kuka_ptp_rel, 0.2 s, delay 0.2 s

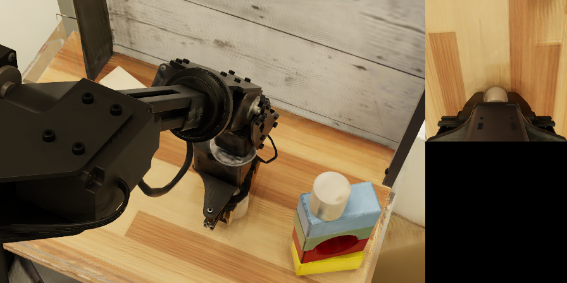R joints -3 16 31 5 42 -94, 286 -30 20, 1 0 -100, 100 -6 1, 28. Camera 7 -129 604, 48 21 -85, 40 -92 0

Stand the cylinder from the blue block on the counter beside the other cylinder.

PTP_REL {A1 -0.13, A2 0.13, A3 -0.12, A4 0.41, A5 0.20, A6 -0.41}
GRIP(44.4)
